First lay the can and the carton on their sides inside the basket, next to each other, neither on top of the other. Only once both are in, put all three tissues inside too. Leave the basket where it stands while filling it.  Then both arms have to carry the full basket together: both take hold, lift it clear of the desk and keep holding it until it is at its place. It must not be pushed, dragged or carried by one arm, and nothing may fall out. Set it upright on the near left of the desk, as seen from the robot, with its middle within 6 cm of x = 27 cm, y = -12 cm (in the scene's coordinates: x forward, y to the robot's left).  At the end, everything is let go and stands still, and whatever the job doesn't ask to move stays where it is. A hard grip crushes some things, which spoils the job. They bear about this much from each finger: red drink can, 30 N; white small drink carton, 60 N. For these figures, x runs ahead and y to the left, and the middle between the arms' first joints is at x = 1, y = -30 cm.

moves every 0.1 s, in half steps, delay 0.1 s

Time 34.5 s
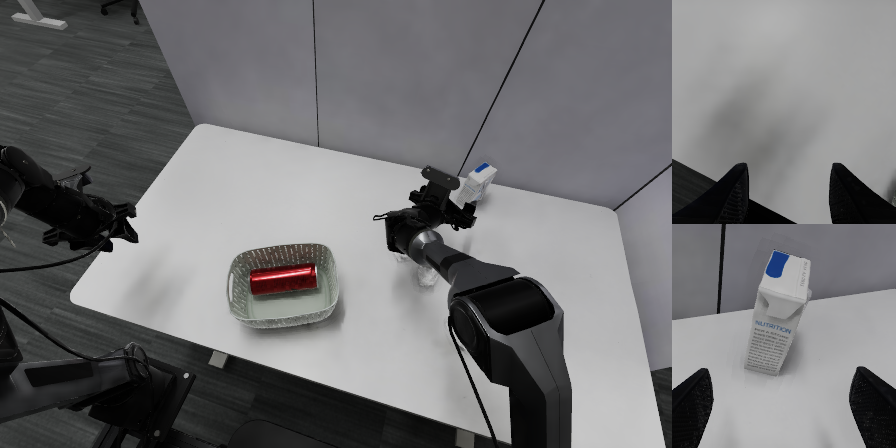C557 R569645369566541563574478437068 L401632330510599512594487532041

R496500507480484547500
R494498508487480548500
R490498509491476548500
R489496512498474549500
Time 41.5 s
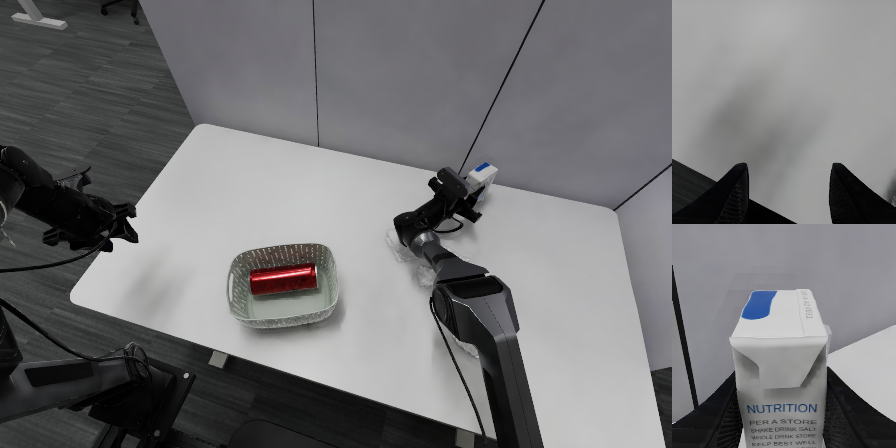C557 R585653385578506562562497422035 L401632330510599512594487532041

R479452494485476500490
R469430492484468501490
R462412490485462500490
R454400486486456502490
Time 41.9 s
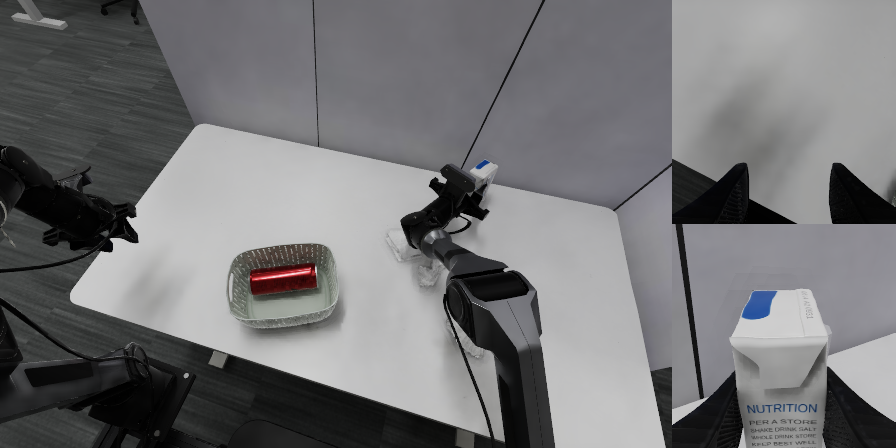C557 R583648383570514570571491430035 L401632330510599512594487532041

R451394483488452501490
R443398477488450501490
R438404472488448501490
R428416467488448501490
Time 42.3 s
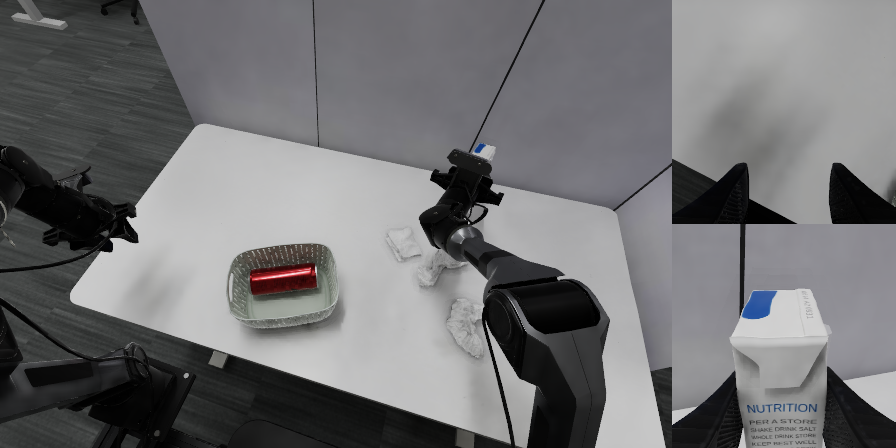C557 R576632379551522583586489450035 L401632330510599512594487532041

R423426464487446500490
R419442459487448498490
R419452457487450498490
R438468466491464496490
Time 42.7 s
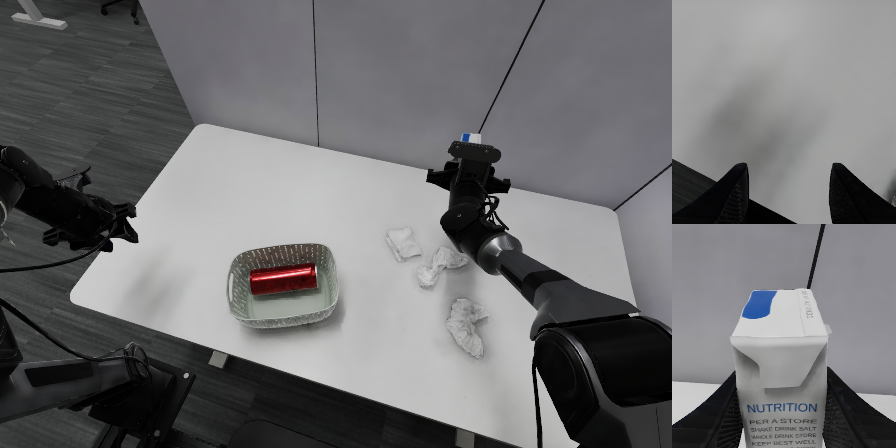C557 R565620373526529592597488477035 L401632330510599512594487532041

R436476465491466496490
R430480460488464495490
R438484466490468495490
R431484462490466495490
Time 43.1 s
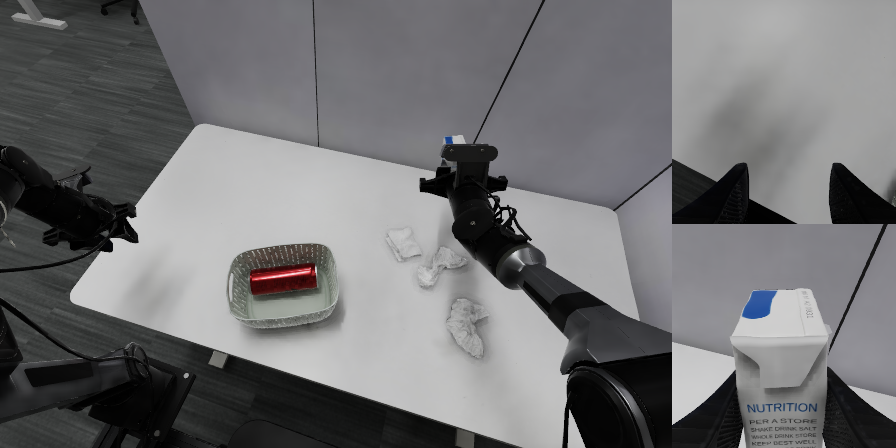C557 R556616367509535593599486496035 L401632330510599512594487532041

R423486458490464495490
R431488462490468495490
R426486459490466495490
R423486456490464493490
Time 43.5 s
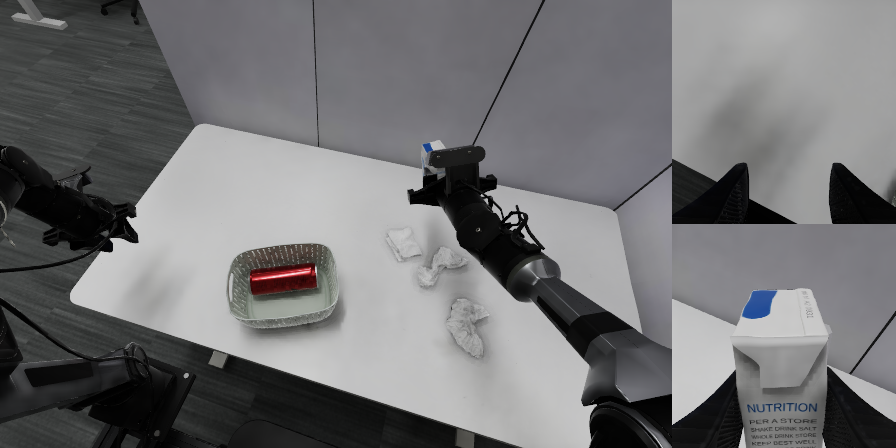C557 R546615361493541591597483515035 L401632330510599512594487532041

R434490459490468495490
R429490456490466493490
R424488453489464491490
R434490459491468492490
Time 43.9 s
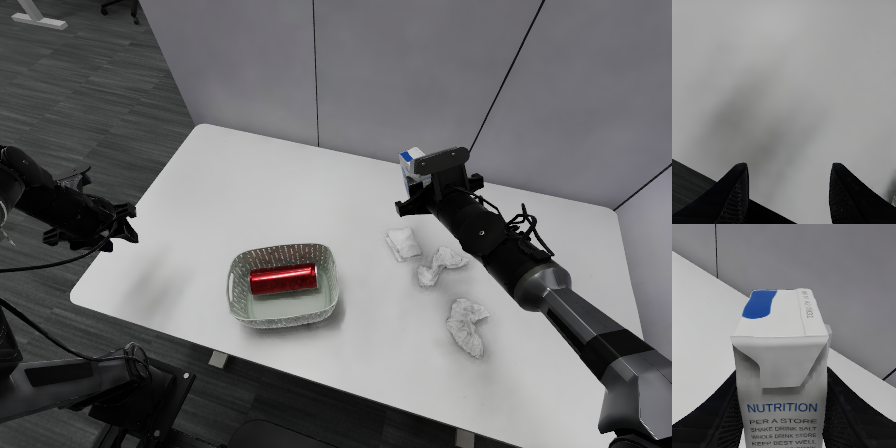C557 R536613355479546586592481533035 L401632330510599512594487532041

R429490456491468490490
R426484455491466490490
R435482463494472493490
R432480459493468492490
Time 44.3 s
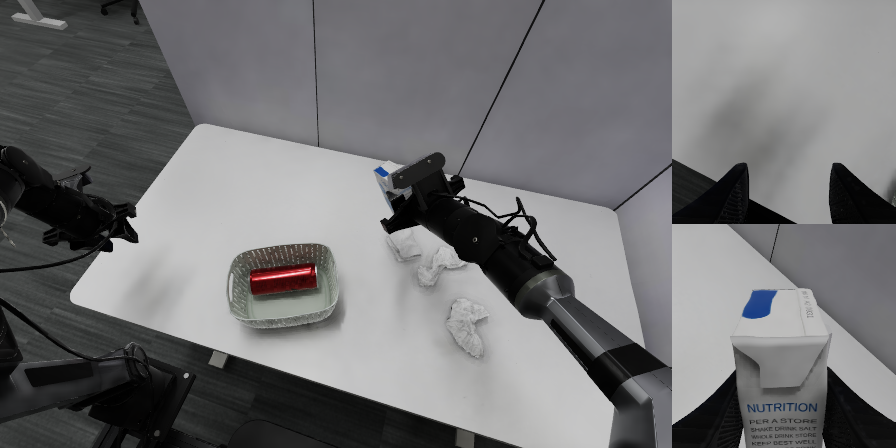C557 R525613347466554578583478551035 L401632330510599512594487532041

R428482459491466490490
R440484465493472492490
R434488461492468488490
R429492456492466486490
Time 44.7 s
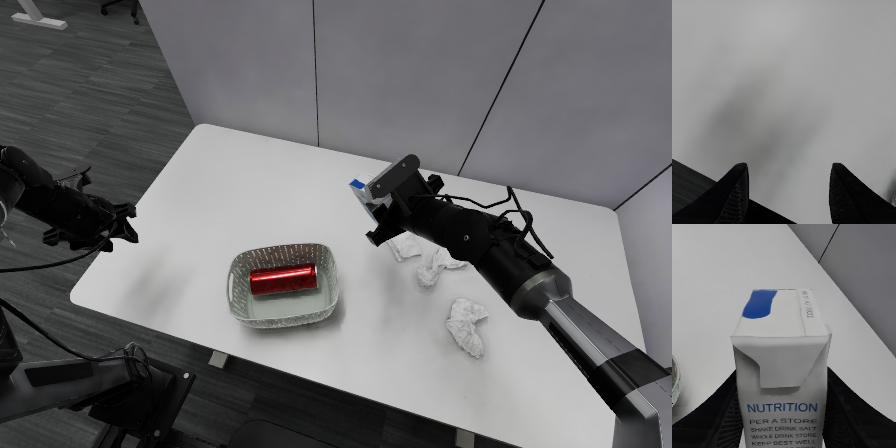C557 R516612341457560568572476566035 L401632330510599512594487532041

R442492467495472489490
R439500462492470488490
R432508459489466484490
R445508470490474486490
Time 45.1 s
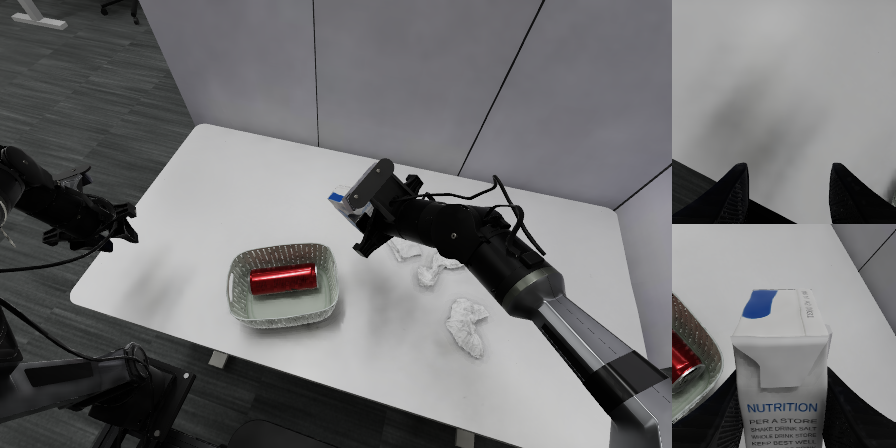C557 R508611335451565558558474577035 L401632330510599512594487532041

R439514464489472484490
R436520458488468481490
R426526453487462477490
R420530448484460473490
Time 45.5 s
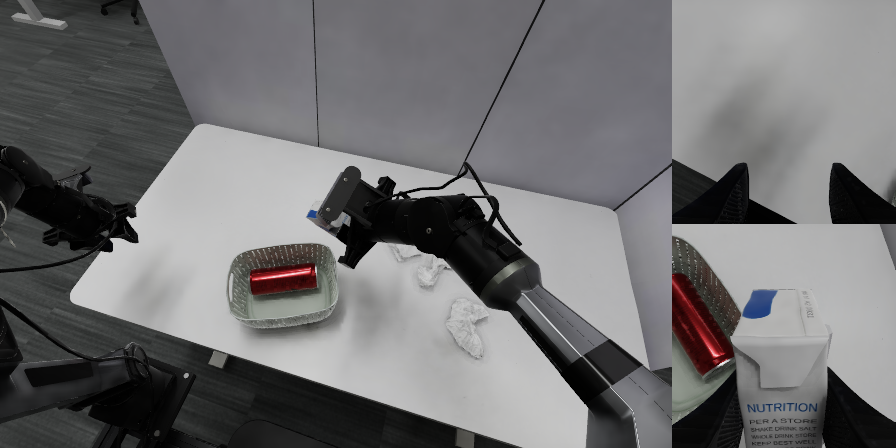C557 R499613329450573546541473587035 L401632330510599512594487532041

R422536448483460472490
R424540447485460469490
R431542449487464470490
R441540455488468472490
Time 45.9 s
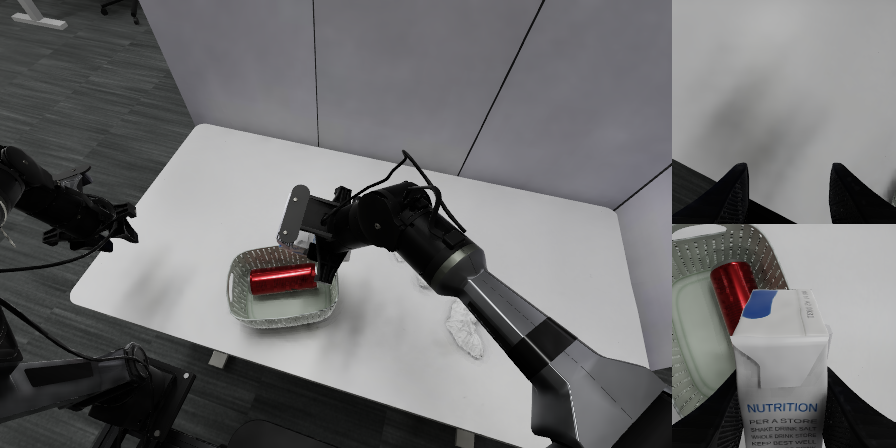C557 R487618321454584529516476596035 L401632330510599512594487532041

R451534460489474476490
R469522474492484486490
R475520478494488487490
R475518480495488489490
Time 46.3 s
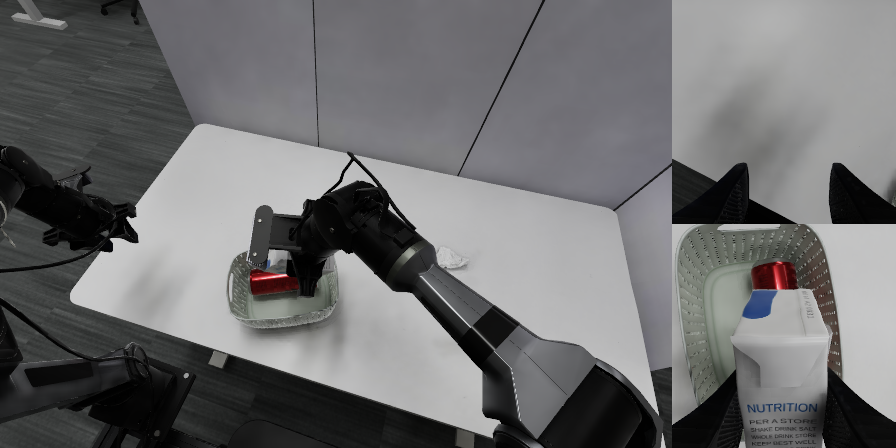C557 R481622316460590519501479598035 L401632330510599512594487532041

R473520479495488489490
R475520478495490489490
R477518480495490491490
R480516483495492491490
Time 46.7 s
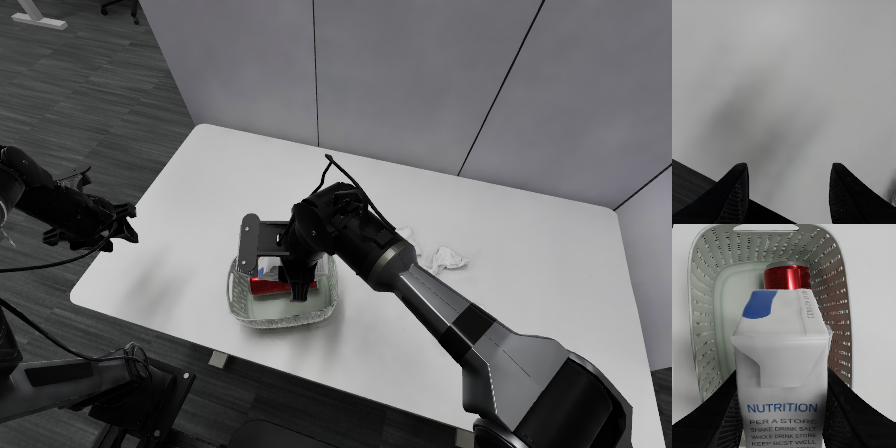C557 R478624314464592516494480598035 L401632330510599512594487532041

R482516482495492491490
R482516482495492491490
R485514484496494493490
R490510486496496495490
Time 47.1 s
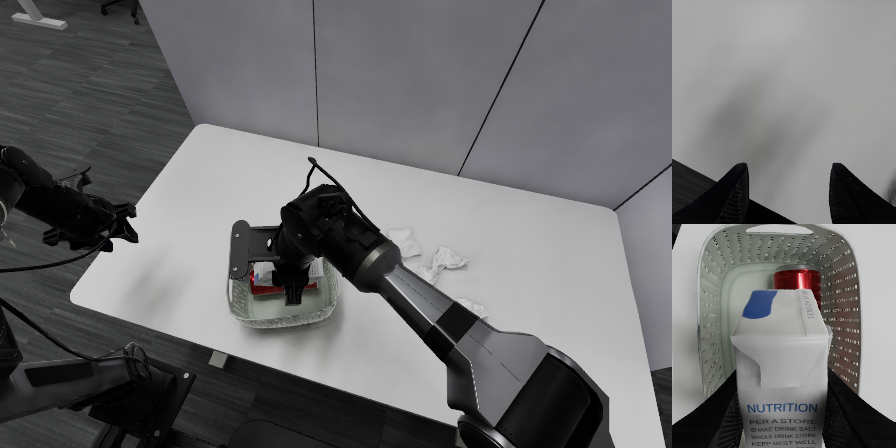C557 R476626313467593514489481598035 L401632330510599512594487532041

R493508490
R493506492
R493506492
R493506492
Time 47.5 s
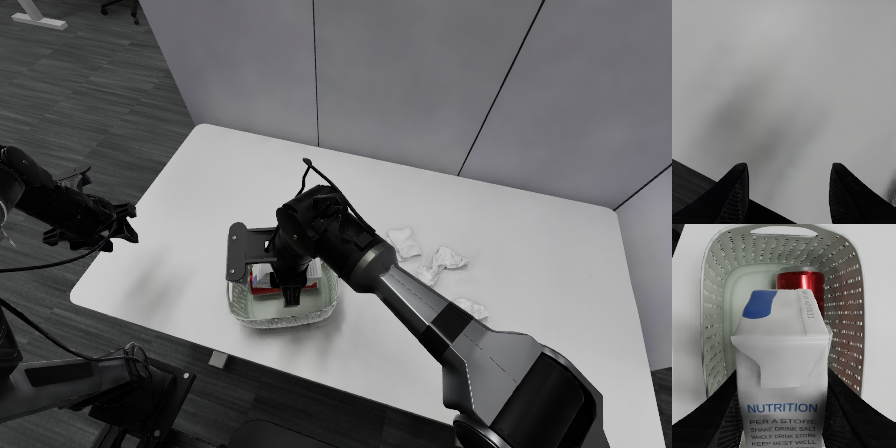C557 R475626312468594514488482598035 L401632330510599512594487532041

R495506491
R496504495
hold
hold
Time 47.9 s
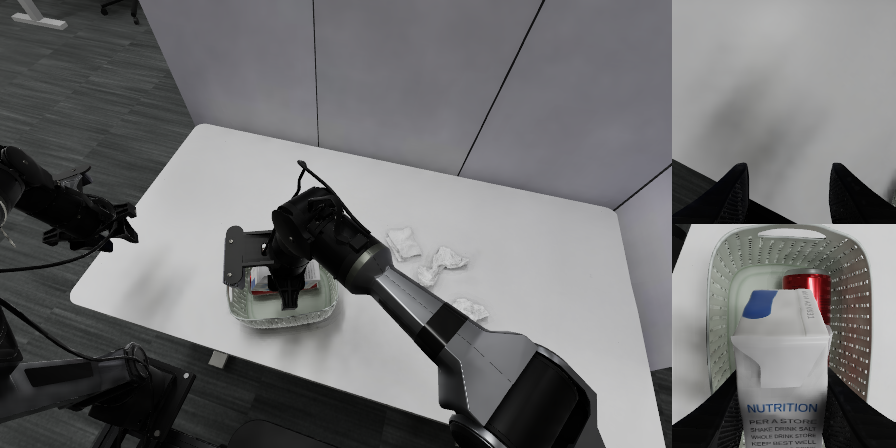C557 R475627311468594512487483598035 L401632330510599512594487532041

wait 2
R502512499498500499490
R501524498496500495490
R503552497491500490490
R505576496488500487490
R505592494485500486490
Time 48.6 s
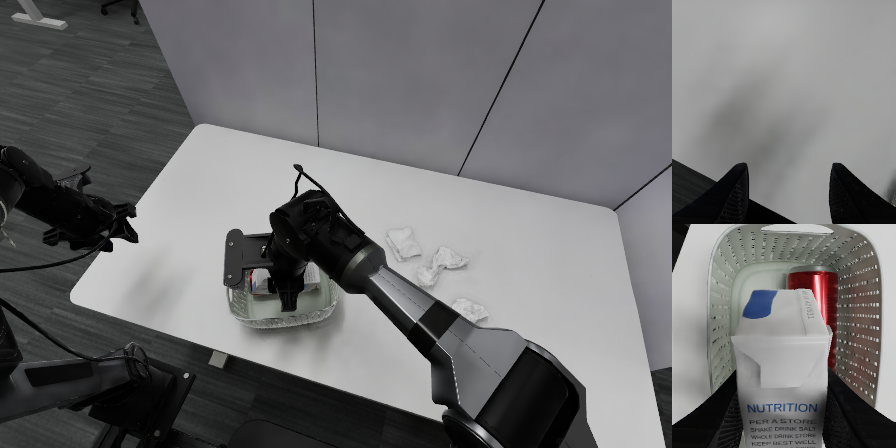C557 R474631311471595510487486598035 L401632330510599512594487532041

R507594494485502486490
R505570496490502488490
R503560497493502490490
R503550497493500492490
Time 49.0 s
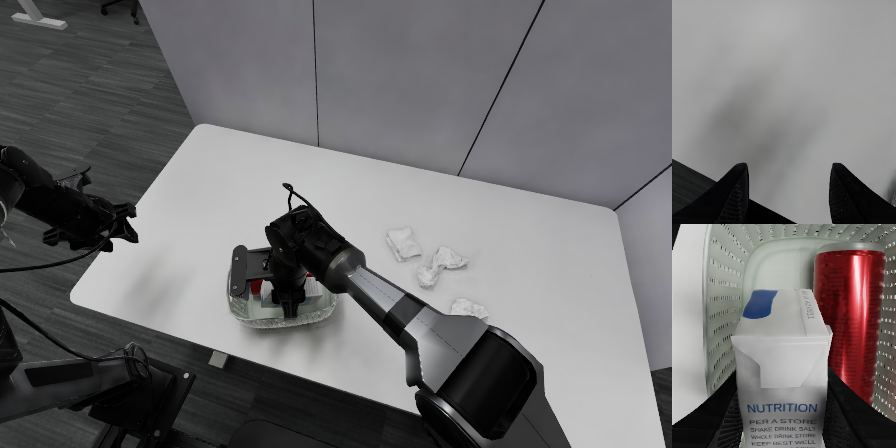C557 R475644310478598502487495599035 L401632330510599512594487532041

R501542498494500493490
R502538499494500495490
R500530500496500495490
R498524501
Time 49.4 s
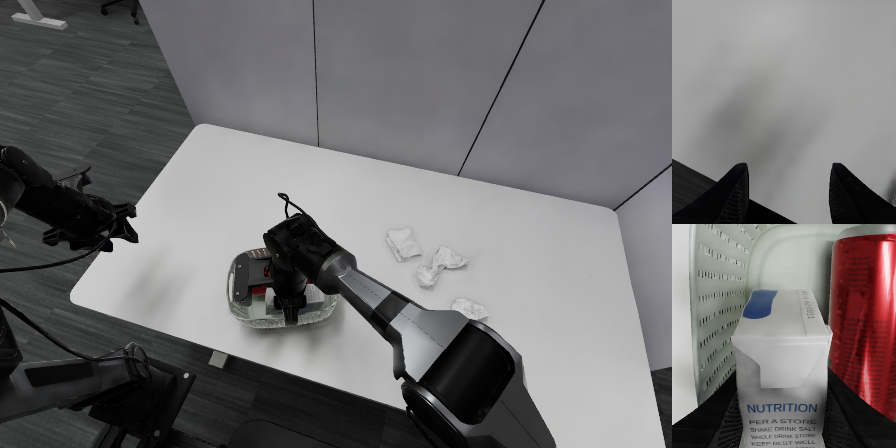C557 R476651309483598499486499599035 L401632330510599512594487532041

R499516502
R500514500498500499490
R500516500
R501518502497500497490
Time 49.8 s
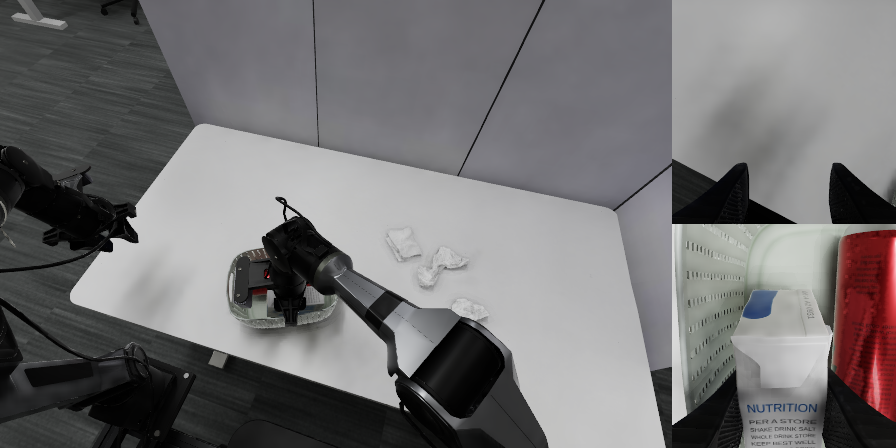C557 R476654309484599498486500599035 L401632330510599512594487532041

R501520502
R501518502497500497490
R502510499497500497514
R502504499498500499509
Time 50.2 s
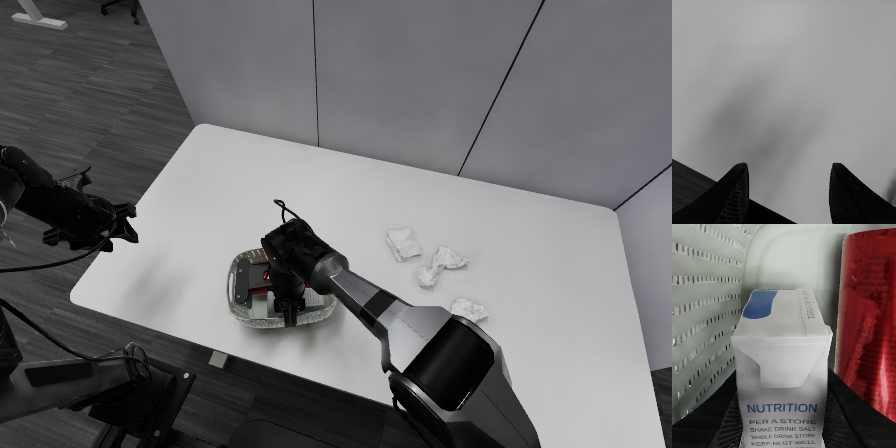C557 R475657309485599497486501599036 L401632330510599512594487532041

R503502497498500499505
R507508494
R508508493
R508508493
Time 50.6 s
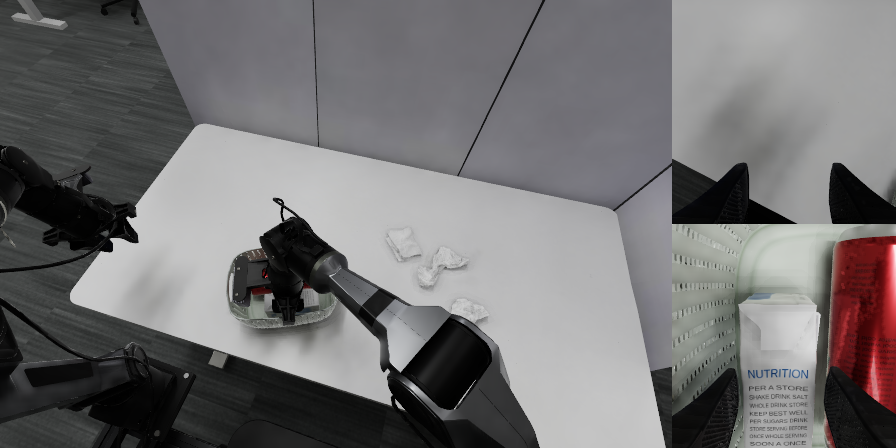C557 R475656310484599497486500599044 L401632330510599512594487532041

R507508496
R505508496
R505506496
R503506497
R504506499
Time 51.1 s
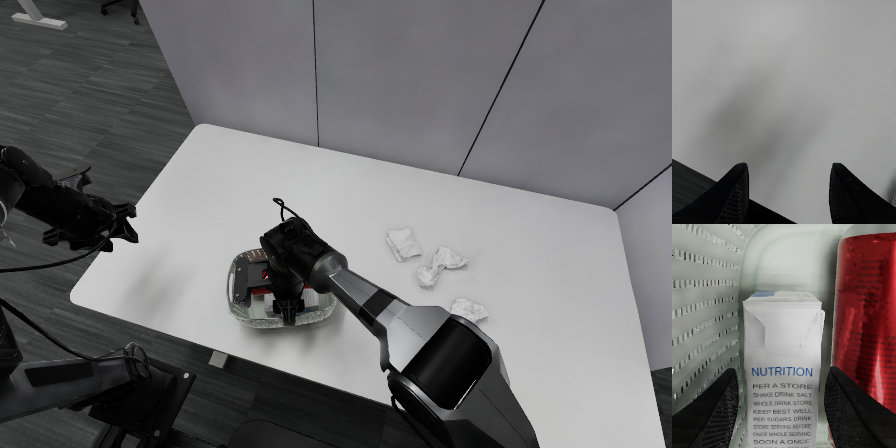C557 R475656310485599497486501599044 L401632330510599512594487532041

R502504499
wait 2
R502490499502500501500
R504478501505500503500
R505448503509500510500
R504418507515500514500
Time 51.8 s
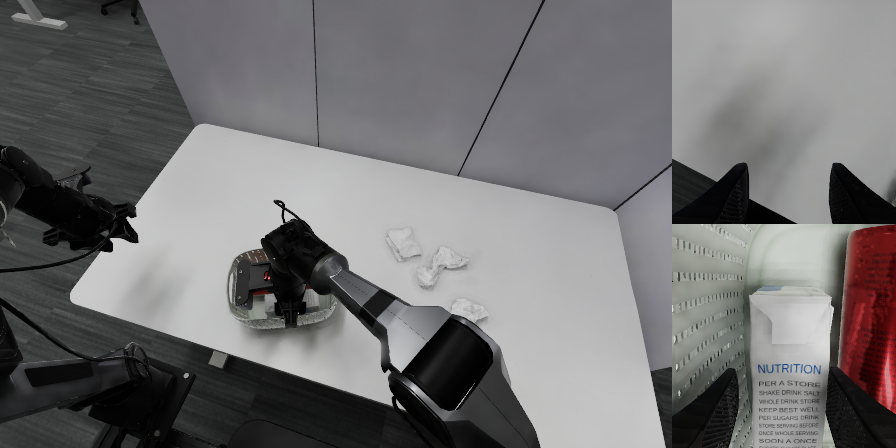C557 R476656309486599496486502599044 L401632330510599512594487532041

R511396518518506520500
R517384530521512521500
R540414543515526516500
R557444546507538510500
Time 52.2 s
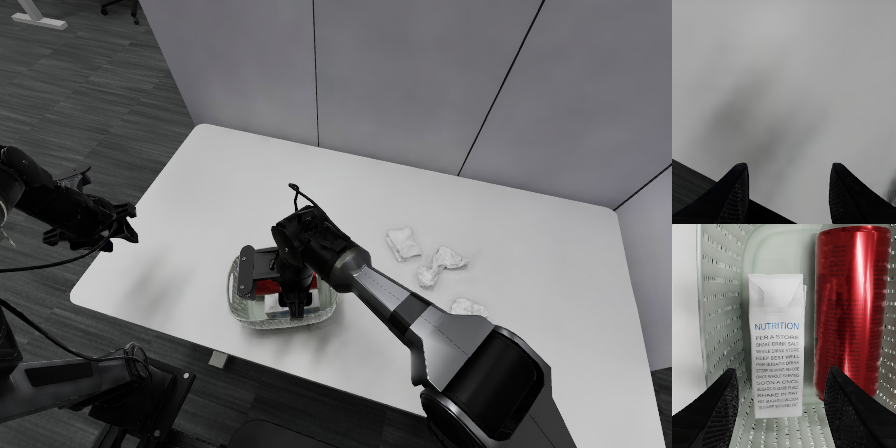C557 R479642311479598504490494599044 L401632330510599512594487532041

R546474535504532505500
R549486534501534504500
R556490536501538504500
R568490541501546504540
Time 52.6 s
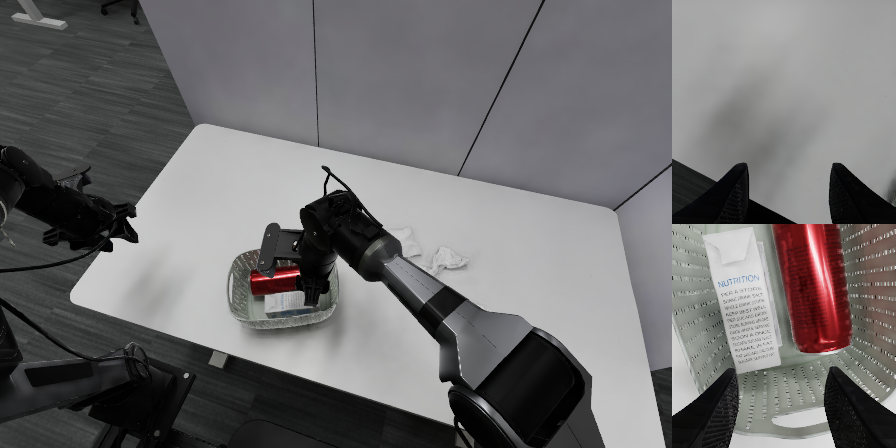C557 R488639315479598507509495599044 L401632330510599512594487532041

R577488548501550504540
R577488548503550503540
R576490547503550503524
R574492545503550503511
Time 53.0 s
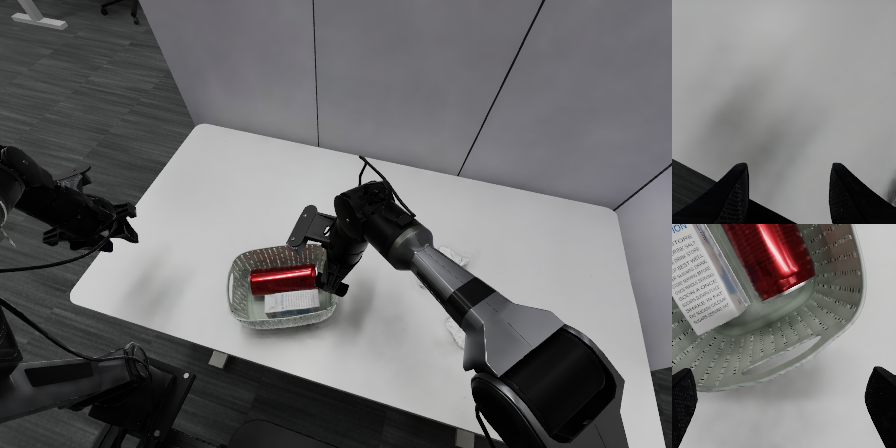C557 R501640322482598510535497594093 L401632330510599512594487532041

R574494547503550503500
R574498547503550503500
R574500545503550503500
R576504545503550503500
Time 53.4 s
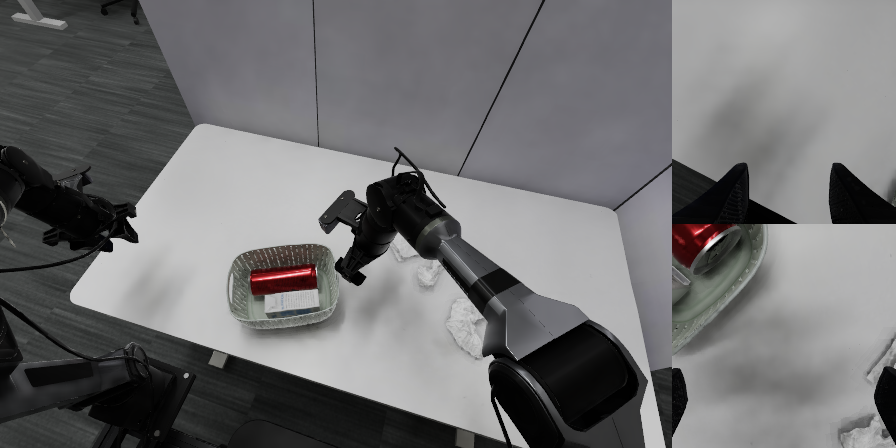C557 R513641328486598512560499580099 L401632330510599512594487532041

R574508545501550504500
R574516545501550502500
R574522545501550502500
R570524546502546501500
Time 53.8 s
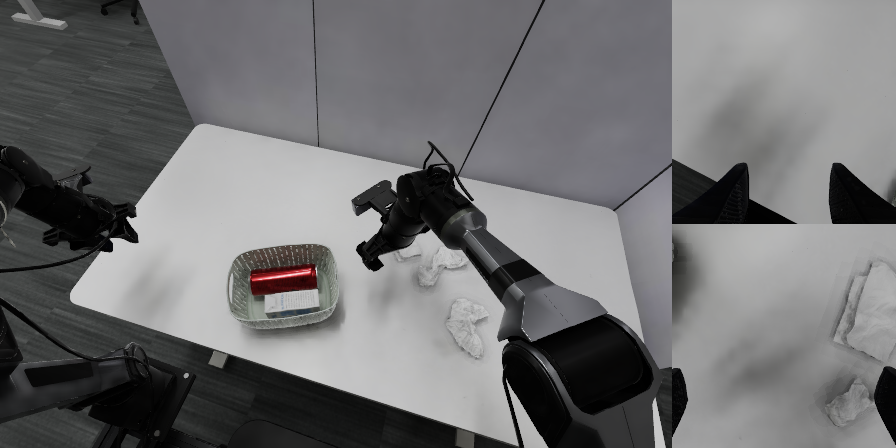C557 R526644333489599514580500561099 L401632330510599512594487532041

R560522543502540501500
R549516540504534501500
R528506531504522501500
R521502529506518500500
